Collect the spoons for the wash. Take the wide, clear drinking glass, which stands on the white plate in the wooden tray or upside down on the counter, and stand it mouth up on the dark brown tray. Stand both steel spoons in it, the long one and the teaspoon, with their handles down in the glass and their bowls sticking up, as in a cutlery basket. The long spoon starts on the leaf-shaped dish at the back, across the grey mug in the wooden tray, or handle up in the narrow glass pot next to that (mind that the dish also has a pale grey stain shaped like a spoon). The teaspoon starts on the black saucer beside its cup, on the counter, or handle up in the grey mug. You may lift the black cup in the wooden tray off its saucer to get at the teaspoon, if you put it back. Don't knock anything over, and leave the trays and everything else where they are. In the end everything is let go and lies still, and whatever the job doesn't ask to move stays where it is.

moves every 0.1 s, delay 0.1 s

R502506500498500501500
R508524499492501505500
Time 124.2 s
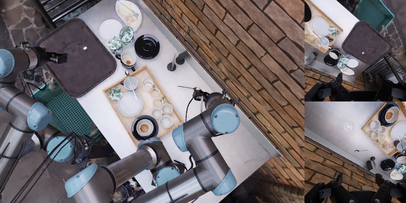C577 R562717304513588546404500528088 L405713350514585550404499527087

R516550497483502510500
R523581493471503516500
R525609488460503520500
R524631481449501522500
R516606483458500517500
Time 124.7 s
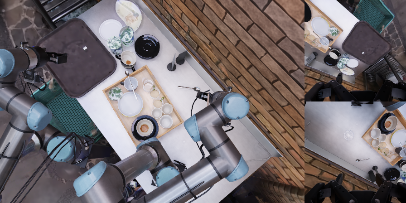C577 R568738302500598522405493531088 L405713350514585550404499527087

R512612477452497515500
R507613471449493513500
R505617465443489511500
R503614461441486509500
R502602462445484507500
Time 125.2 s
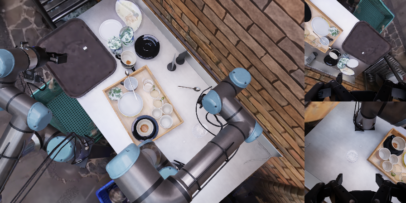C577 R571773294485594468405494530088 L405713350514585550404499527087

R501583467453483505500
R501561475464486503500
R500539483477490502500
R500522490486494501500
R500511495493496500500
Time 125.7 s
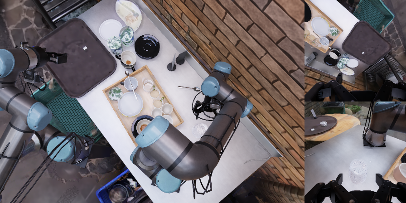C577 R571793286488573433402499517088 L405713350514585550404499527087

R500505497496498500500
R500502499
hold
hold
hold
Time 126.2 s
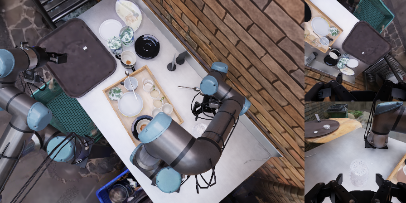C577 R571795286489570430401500516088 L405713350514585550404499527087

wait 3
R499502498
R498504496
R497508492
R495512489
R496514486
R496515484
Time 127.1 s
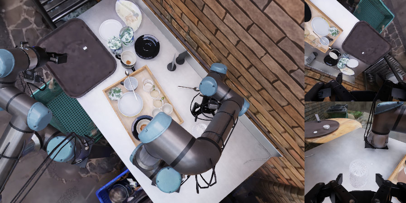C577 R570797284489570430401500516088 L405713350514585550404499527087

R496516483
R497516483
R497517483
R498517483
R498515485
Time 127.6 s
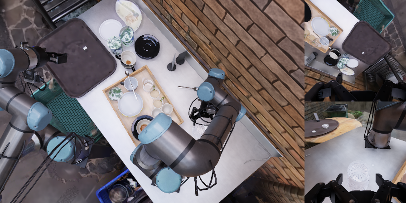C577 R569801279489570430401500516088 L405713350514585550404499527087

R498513487
R499509490501500500460
R499506494501500500460
R500503496501500500460
R500501498
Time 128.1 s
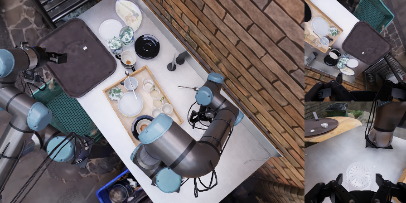C577 R569804276489570430401500516074 L405713350514585550404499527087

R500501499500500500460
R500500499500500500460
R500500499500500500460
R500500499500500500460
hold
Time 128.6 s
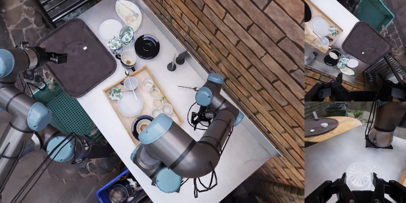C577 R569805275489570430401499516068 L405713350514585550404499527087

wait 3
R500494501
R500487501
R500473501
R501460501
R500447501
R500437500
R500430500
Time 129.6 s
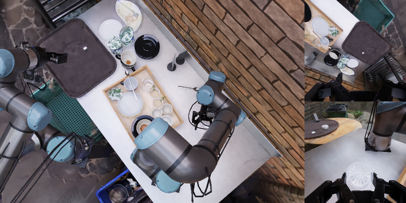C577 R569794276489570430401499516068 L405713350514585550404499527087

R500425500
R500432500
R500440500
R500457500
R500472500
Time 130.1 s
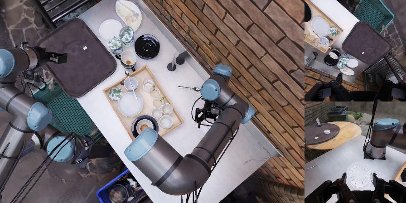C577 R569775276489570430401500516068 L405713350514585550404499527087

R500484500
R500491500
R500495500
R500498500
hold
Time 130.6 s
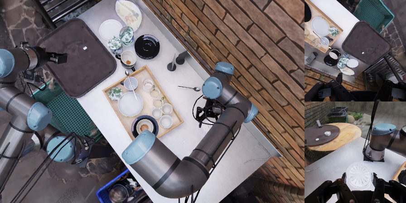C577 R569771276489570430401499516068 L405713350514585550404499527087

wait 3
R498502502501501499490
R493506508505502499490
R485511517511504499490
R475516529519506498490
R465520544527508499490
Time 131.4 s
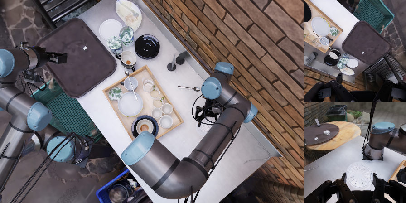C577 R567772277488573433402500517068 L405713350514585550404499527087

R456521559536509499490
R448518574543509500490
R441511587550507501490
R435499598556505503490
R428484605561502505490
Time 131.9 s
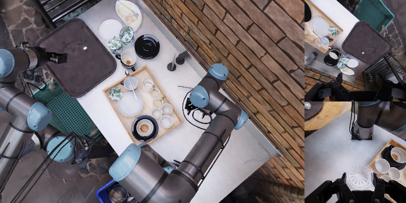C577 R553778298484594471404492525068 L405713350514585550404499527087

R421465607564498507490
R438466582550497505490
R432451577551493506490
R424436568552489507490
R412420562557485508490
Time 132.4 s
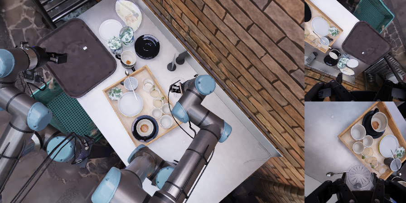C577 R535770324480595523404476515068 L405713350514585550404499527087

R427432545545487506490
R420423532546484506490
R415418518545481506490
R408412505547478505490
R404411491547476505490
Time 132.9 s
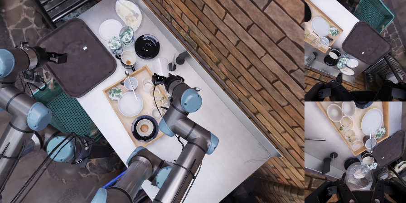C577 R509745339466568565406470483068 L405713350514585550404499527087

R407417479543475504490
R417429471537477503490
R431443469530480502490
R449460473522485501490
R467475481514490500490
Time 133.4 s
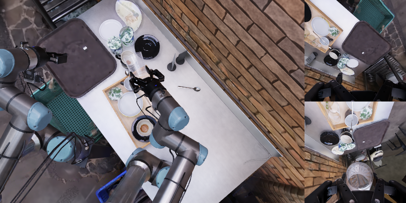C577 R484723333448538577415480452068 L405713350514585550404499527087

R480486488508494500490
R489493494504497500490
R494496497
R497498498
R498499499
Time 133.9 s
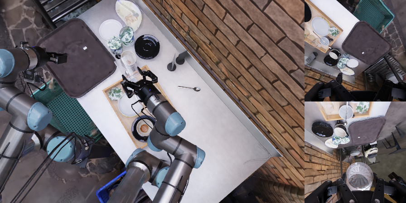C577 R479720331445533576417484447068 L405713350514585550404499527087

hold
hold
hold
L502501500499501501500
L509504498495505502500
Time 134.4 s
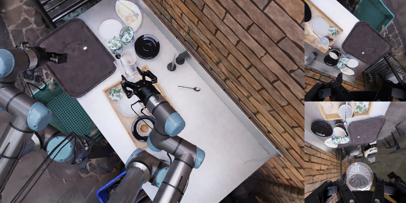C577 R479719331444533576417484446068 L405713350514585550404499527087

L518508496489511504500
L530512493481518505500
L542515489473525506500
L552516485466531505500
L560515480460536503500
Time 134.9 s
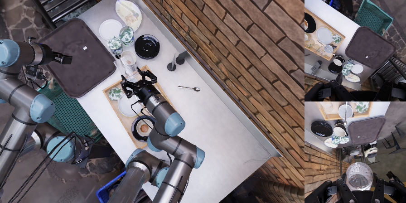C577 R479719331444533576417484446068 L412716348516592536408500540087

L566512477455539499500
L572506475452539494500
L576499476450537488500
L579491480449534483500
L580484487449528478500
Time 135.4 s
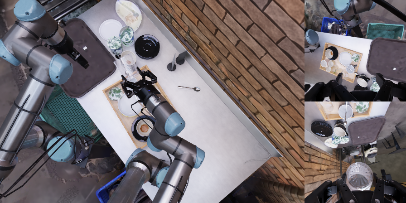C577 R479719331444533576417484446067 L432719341520597484431526567087

L580479496451522475500
L579476506455516473500
L576476515459510473500
L570479523464504474500
L562483526470500477500
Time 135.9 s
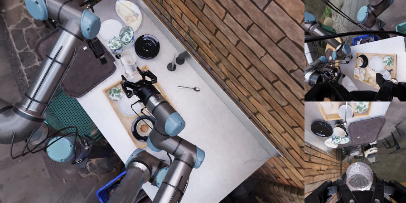C577 R479720331444533576417484446067 L457713339532565432460575553087

L550487526477498482500
L537492522484497487500
L524495516490498492500
L514498510494498495500
L507499506497499497500
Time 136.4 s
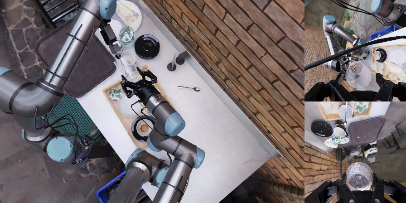C577 R479720331444533576417484446067 L470709345542545421472589536087

L503500503
L502500502
hold
hold
hold
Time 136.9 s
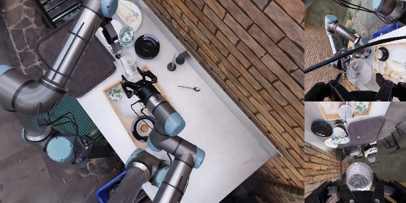C577 R479720331444533576417484446067 L471709346543543421473590535087

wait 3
L501501497
L502503495
L504506491500499500500
L507508486
L509509483
L510510481
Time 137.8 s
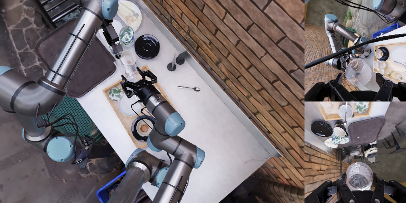C577 R479719331444533576417484446067 L472711345544543421473590534087

L511510480
L511510480
L510509482
L509507484
L506505488500500500460
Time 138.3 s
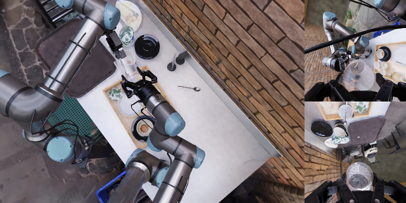C577 R479719331444533576417484446067 L475714339544543421473590534087

L504503492500500500460
L502501495500500500460
L501500497
L500500498500500500460
L500500498500500500460
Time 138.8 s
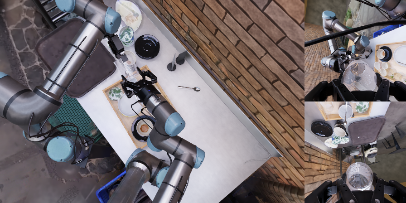C577 R479719331444533576417484446068 L476715337544543421473590534079

L500500498500500500460
L500500498500500500460
hold
hold
hold
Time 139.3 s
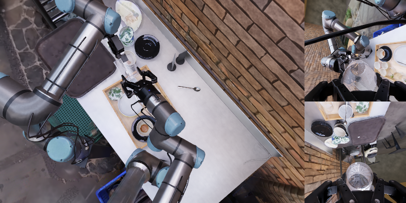C577 R479719331444533576417484446068 L476715337545543422473590534079

hold
R500500500500500500520
R500500500500500500520
R500500500500500500520
R500500500500500500520
R500500500500500500518
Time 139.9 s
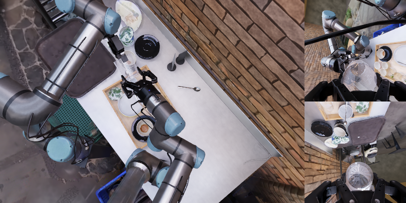C577 R479719331444533576417484446078 L476715337545543421473590534079

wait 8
R502498498 L499495503
R503497496 L498491505
R504496495 L497488506
R504495494 L496487508
R504495494 L496487508
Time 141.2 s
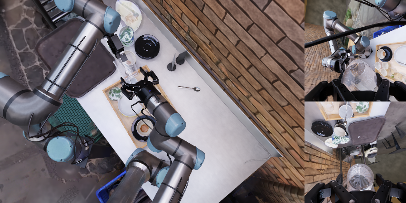C577 R479719330444533576417484446088 L475713337544543421473590534079

R504495495 L496487508
R504496495 L496488508
R503496496 L497489507
R503496496 L497490507
R503497496 L497491506
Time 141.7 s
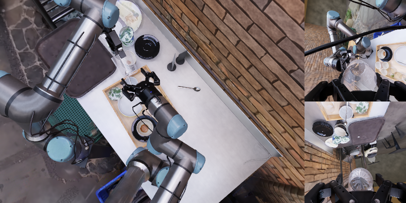C577 R480717328444533576417484446088 L474709339544543421473590534079

R502497496 L497492506
R502497497 L498493506
R502497497 L498494505
R502498498 L498495504
R502498498 L499496504
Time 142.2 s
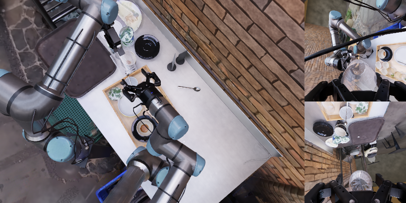C577 R481716327444533576417484446088 L474706340544543421473590534079

R501499498 L499496504
R501499498 L499497504
R501499498 L499497504
R501499498 L499497504
R501499498 L499497503
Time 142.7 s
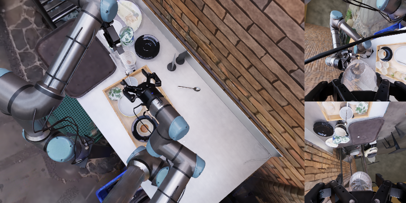C577 R482716327444533576417484446088 L473705341544543421473590534079

R501499498 L499497503
R501499498 L499497503
R501499499 L499497503
R501499499 L499497503
R501498499 L499498504
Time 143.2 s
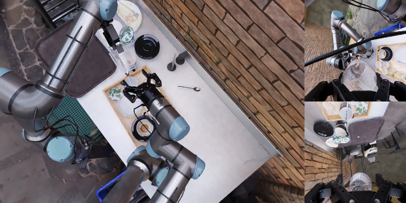C577 R482715326444533576417484446088 L473704342544543421473590534079

R501498498 L499498504
R501498498 L499498504
L499498503
L499499502
L499500502
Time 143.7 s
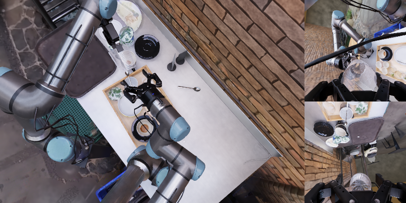C577 R482715326444533576417484446088 L473703342544543421473590534079

hold
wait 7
L499502500
L497508502501500503490
L492518505502499506490
L487532509503498510490
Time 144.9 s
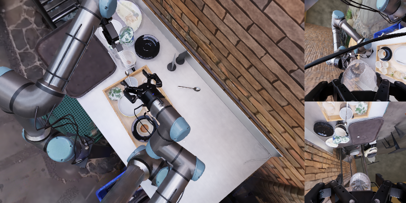C577 R482715326444533576417484446088 L472704343544544422472590534079

L480545514504497514490
L474558518506495518490
L468570522507493522490
L462581526509491525490
L456589529511488528490
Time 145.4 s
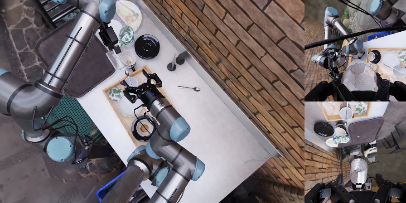C577 R482715326444533576417484446088 L465721349539555426455581538079

L450596532513485531490
L445601535514482532490
L441603537516479533490
L437604538517475533490
L434602538519472533490
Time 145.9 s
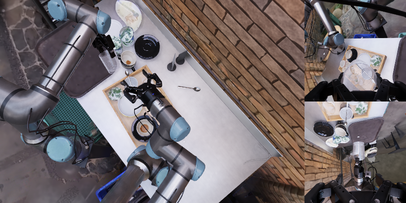C577 R482715326444533576417484446088 L450751359528576441426556537079

L432598537520469532490
L430592535521467531490
L429584532522466528490
L430576529522465526490
L432567525522465523490
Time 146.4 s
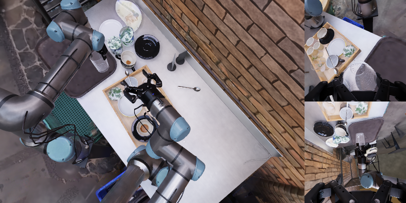C577 R482715326444533576417484446088 L432777369517592465405525520079

L435557521521466520490
L440548517520468517490
L446539513518471514490
L454531510516475511490
L462523507513479508490
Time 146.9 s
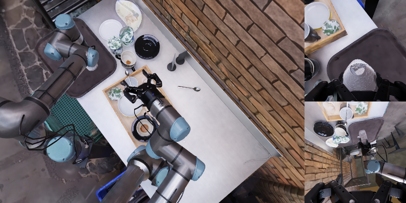C577 R482715326444533576417484446088 L411795376504600491401503487079

L473515504510485506490
L482509503506490503490
L490504501504494502490
L495502501502497501490
L497500500
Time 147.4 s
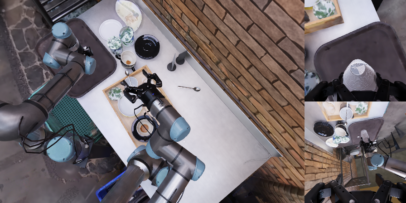C577 R482715326444533576417484446088 L405799378500600499403500475079

hold
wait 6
R502502502499501501500
R507505506496502502500
R515511512491505505500
R525518519485509508500
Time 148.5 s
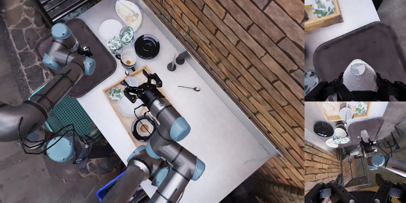C577 R483716326445534576417482448088 L404799378500600500403500474079

R536525526479513512500
R547535532473518516500
R557545537467522519500
R565555540462526522500
R572564540458530523500
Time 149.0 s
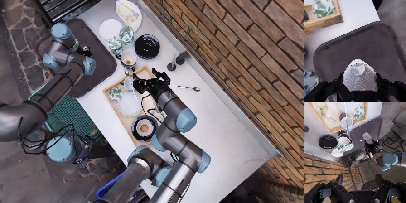C577 R496726335451545575415458470088 L404799378500600500403500474079

R578574539455533524500
R582582536453537525500
R584590531451539524500
R585597525450541523500
R584602519450543522500
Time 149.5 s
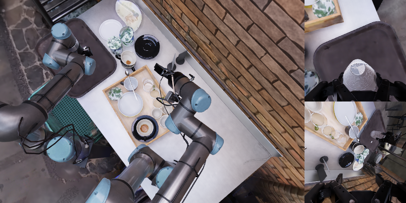C577 R517746345461565565426436520088 L404799378500600500403500474079

R564579512462533516500
R562581506462534514500
R561583501462534512500
R563589496460537511500
R564594492458539510500
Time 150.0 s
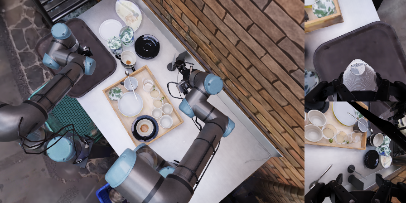C577 R538773348468583545456444570088 L404799378500600500403500474079

R561593487459538508500
R556589484461536506500
R550582482465533504500
R543573481469529502500
R536563482474525501500
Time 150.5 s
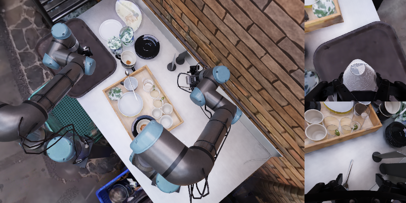C577 R555800344472594519492478597088 L404799378500600500403500474079

R528550485479520500500
R520536488485514499500
R513523493490509499500
R508513496494505499500
R505507498497503500500
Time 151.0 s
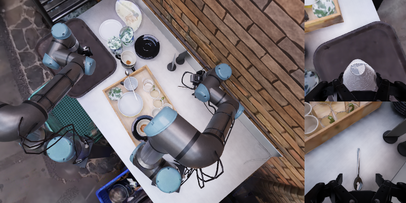C577 R563814340474596504512499599088 L404799378500600500403500474079

R503503499
hold
hold
hold
hold
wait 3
